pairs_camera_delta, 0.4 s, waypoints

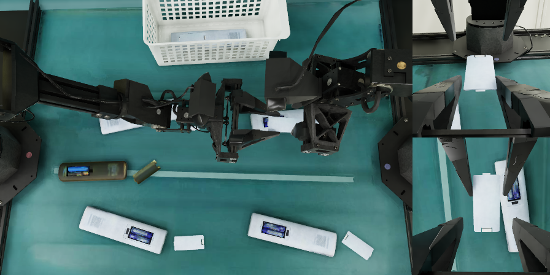R 155 -33 649, -28 22 93, 8 -96 26, 39. L 121 -25 688, 100 7 -2, -7 96 -26, 27. Camera 809, 0 -26 -96

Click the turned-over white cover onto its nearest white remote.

R: position x=+0 y=+1 z=+4 rotation rx=-0.1 ry=+0.0 rz=+0.0 grip=+1 | L: position x=+0 y=+0 z=-2 rotation rx=-0.1 ry=+0.4 rz=-0.1 grip=-6
